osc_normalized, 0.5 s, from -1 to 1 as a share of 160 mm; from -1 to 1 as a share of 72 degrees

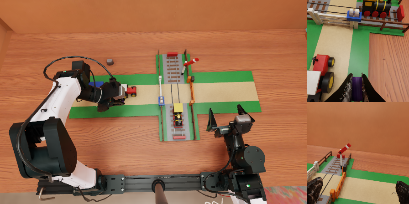R 245 -226 183, 99 9 -5, 9 -99 5, 96. L 313 158 110, 1 -70 -71, -100 -8 6, 14. Camera 61 35 795, 34 -1 -94, -3 -100 0

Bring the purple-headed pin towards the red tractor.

[0.000, 0.000, 0.000, 0.000, 0.000, 0.000, -0.99, -0.149, 0.023, -0.386, -0.007, 0.016, -0.023, 1.00]
